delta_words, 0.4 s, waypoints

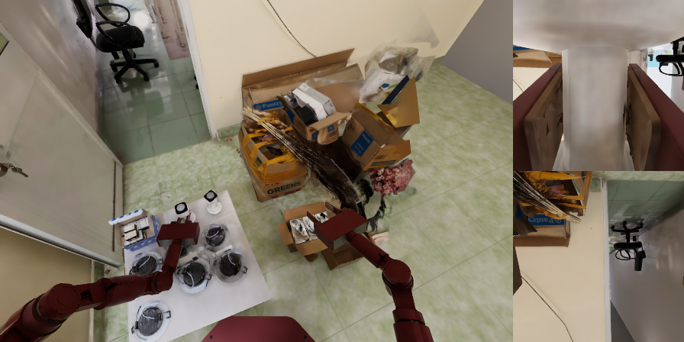R 219 690 311, -43 46 78, -89 -4 -46, 74. L -307 832 362, -5 33 94, -100 0 -6, 23. Base. Camera 874, 0 82 57, 100 1 0

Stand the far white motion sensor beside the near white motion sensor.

R right 0 L down 3 near 1 open 51 B500500500
